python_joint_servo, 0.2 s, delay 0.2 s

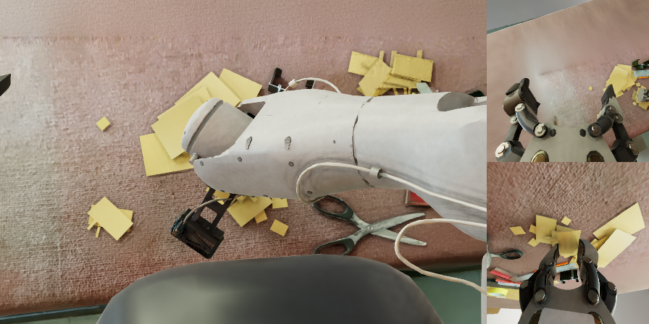R joints 34 -96 -48 -94 -31 -39 19, 344 21 46, 1 4 -100, 57 82 4, 35. L joints 79 -54 -112 -126 38 -6 -76, 459 344 262, 81 -21 -55, -27 -96 -2, 121. Camera 184 3 928, 21 -1 -98, -3 -100 0
right.servo_j([0.590, -1.668, -0.836, -1.641, -0.541, -0.682, 0.330])
right.gripper.move(0.035)
left.servo_j([1.373, -0.943, -1.955, -2.201, 0.660, -0.110, -1.324])
left.gripper.move(0.121)

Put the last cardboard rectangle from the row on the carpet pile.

right.servo_j([0.556, -1.840, -0.778, -1.520, -0.336, -0.653, 0.455])
right.gripper.move(0.032)
